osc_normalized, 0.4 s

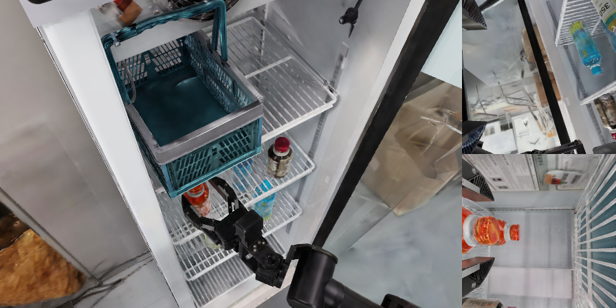R 567 -84 398, 99 15 -1, 15 -99 0, 72. L 284 -34 230, 17 -94 -29, -26 -33 91, 106. Camera 162 74 1177, 47 -29 -83, -53 -85 0

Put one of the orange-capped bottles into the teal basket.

[0.090, 0.014, -0.004, -0.005, 0.004, -0.002, 0.03, 0.000, 0.000, 0.000, 0.000, 0.000, 0.000, -1.00]
